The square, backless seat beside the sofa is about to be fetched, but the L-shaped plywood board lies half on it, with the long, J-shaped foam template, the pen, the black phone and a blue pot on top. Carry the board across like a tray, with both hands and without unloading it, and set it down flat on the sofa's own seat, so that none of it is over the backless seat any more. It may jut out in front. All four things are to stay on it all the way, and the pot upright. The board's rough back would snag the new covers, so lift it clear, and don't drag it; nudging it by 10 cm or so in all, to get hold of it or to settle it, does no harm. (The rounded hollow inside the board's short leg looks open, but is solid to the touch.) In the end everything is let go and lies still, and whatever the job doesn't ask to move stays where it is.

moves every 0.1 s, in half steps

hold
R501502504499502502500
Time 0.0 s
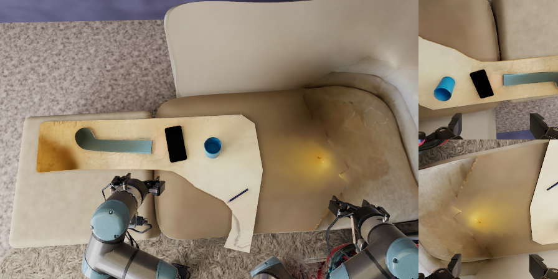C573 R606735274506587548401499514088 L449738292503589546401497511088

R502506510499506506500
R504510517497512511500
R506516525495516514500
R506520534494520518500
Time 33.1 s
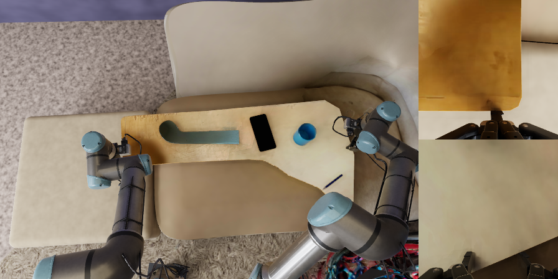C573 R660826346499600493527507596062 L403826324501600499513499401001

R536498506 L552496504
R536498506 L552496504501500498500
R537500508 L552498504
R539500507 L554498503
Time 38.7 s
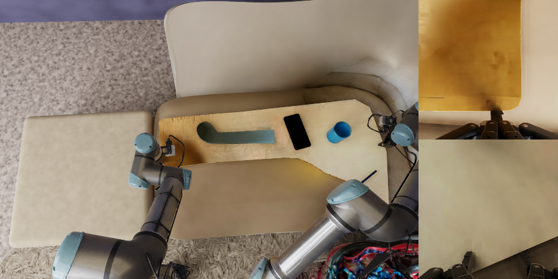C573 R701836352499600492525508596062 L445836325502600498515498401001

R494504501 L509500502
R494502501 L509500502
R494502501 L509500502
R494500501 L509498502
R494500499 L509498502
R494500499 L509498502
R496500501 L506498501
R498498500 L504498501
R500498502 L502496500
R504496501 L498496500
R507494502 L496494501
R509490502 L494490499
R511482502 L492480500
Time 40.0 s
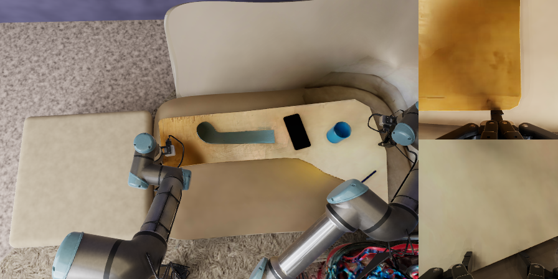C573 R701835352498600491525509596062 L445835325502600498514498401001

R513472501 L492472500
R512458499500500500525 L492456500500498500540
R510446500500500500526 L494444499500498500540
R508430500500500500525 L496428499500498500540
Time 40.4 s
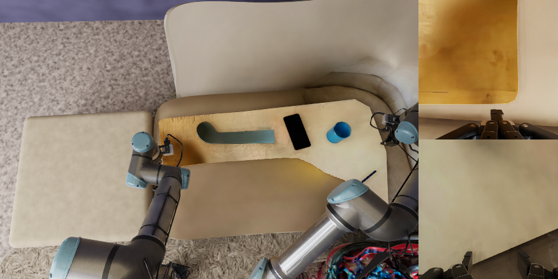C573 R702832352498600491525509596068 L444831325502600498515498401006

R508416498500500500526 L498416500502498500540
R506402499502500500514 L498408500502500500540
R506394499 L498402500502500500540
R504398499 L500406500500500500540
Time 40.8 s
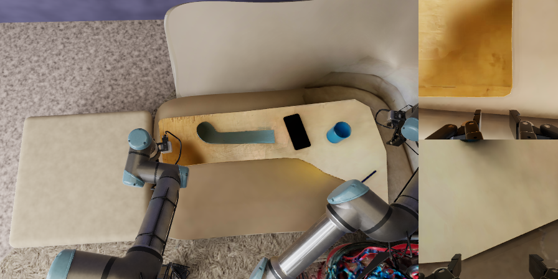C573 R703822352498600491525509596087 L443821325503600498515498401045

R504404499 L500410500500500500540
R504418499 L500424500500500500540
R504432499 L500438500500500500526
R504452499 L500458500500500500512
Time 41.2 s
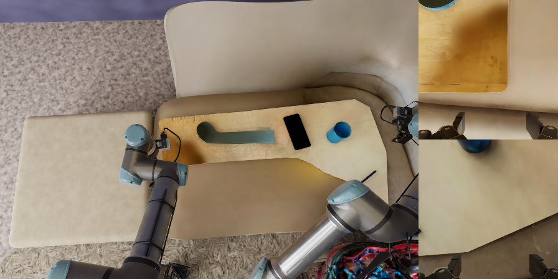C573 R703813352498600492525509596087 L443812325502600498515498401083

R504466499 L500474500502500500508
R504478499 L500484500
R503486497 L500490500
R503490497 L500494500
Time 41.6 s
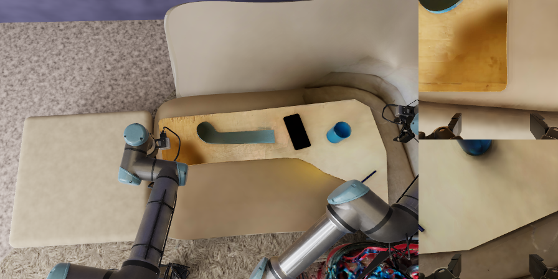C573 R703810352498600492525509596087 L443809325503600499515498401088

R503492497
R503492497
R504492499
R504492499
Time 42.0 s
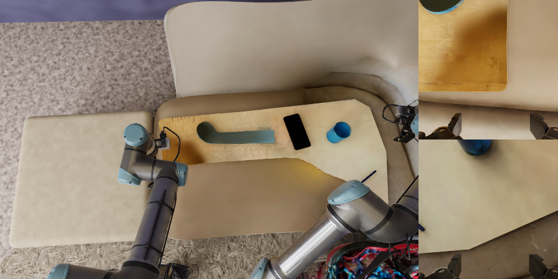C573 R703810352498600492525509596087 L443809325503600499515499401088

R504494499
R502494500
R502496500
hold
hold
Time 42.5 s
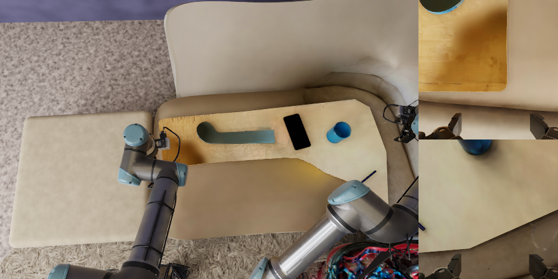C573 R703810352498600492525508596087 L443809325503600499515499401088

hold
hold
hold
hold
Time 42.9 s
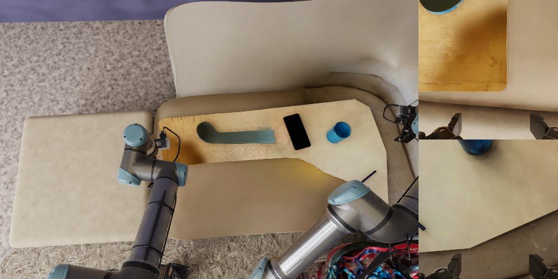C573 R703809352498600492525508596087 L443809325503600499515499401088

hold
hold
hold
hold
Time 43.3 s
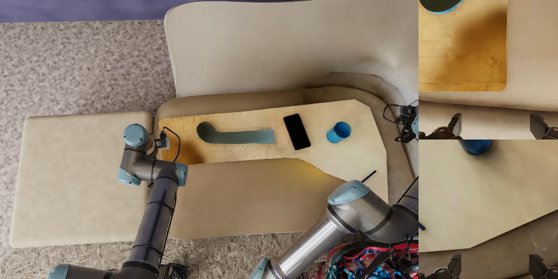C573 R703809352498600492525508596087 L443809325503600499515499401088

done
